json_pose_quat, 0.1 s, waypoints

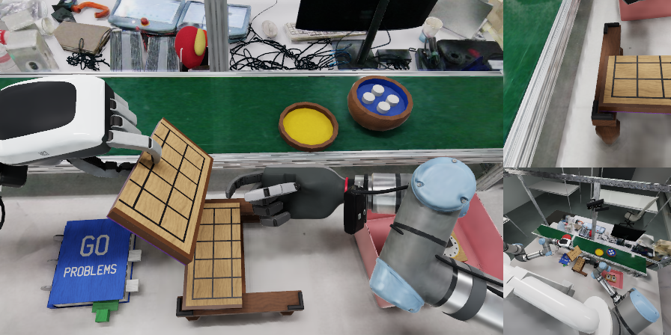R 457 -46 103, -14 81 57, 45 56 -70, 45, tips -35 101 204, -32 161 205, -24 122 123, -45 121 109, -64 116 91. L 457 88 212, -34 -68 -65, 20 -72 66, 13, tips 40 115 192, 37 144 194, 26 121 120, 47 120 105, 66 113 87. Camera 194 -24 623, 52 -8 -85, -7 -100 5
{"right": {"position": [0.457, -0.046, 0.103], "rotation": [0.867, -0.435, -0.167, -0.176], "gripper": 0.045, "thumb": [-0.035, 0.101, 0.204], "index": [-0.032, 0.161, 0.205], "middle": [-0.024, 0.122, 0.123], "ring": [-0.045, 0.121, 0.109], "little": [-0.064, 0.116, 0.091]}, "left": {"position": [0.457, 0.088, 0.212], "rotation": [0.370, 0.907, 0.026, -0.201], "gripper": 0.013, "thumb": [0.040, 0.115, 0.192], "index": [0.037, 0.144, 0.194], "middle": [0.026, 0.121, 0.120], "ring": [0.047, 0.120, 0.105], "little": [0.066, 0.113, 0.087]}}

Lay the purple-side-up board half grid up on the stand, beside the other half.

{"right": {"position": [0.458, -0.046, 0.103], "rotation": [0.867, -0.434, -0.169, -0.179], "gripper": 0.053, "thumb": [-0.035, 0.102, 0.203], "index": [-0.033, 0.159, 0.204]}, "left": {"position": [0.443, 0.084, 0.203], "rotation": [0.408, 0.911, -0.064, -0.016], "gripper": 0.000}}
